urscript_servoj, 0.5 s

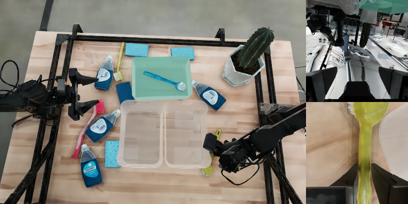R joints 36 82 32 -20 10 -37, -133 -219 18, -6 40 -92, 34 87 36, 14. L joints 3 0 1 1 -8 -8, 38 227 208, 19 -98 8, 97 17 -16, 80. Camera -221 19 939, 30 1 -95, 5 -100 0
servoj([0.6309, 1.4323, 0.5625, -0.3444, 0.1778, -0.6375]) # right
rq_move(210) # right
servoj([0.0518, -0.0003, 0.0243, 0.0147, -0.1348, -0.1359]) # left
rq_move(0) # left

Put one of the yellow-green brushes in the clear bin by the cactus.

servoj([0.6226, 1.1611, 0.6982, -0.6762, 0.1171, -0.6769]) # right
rq_move(255) # right
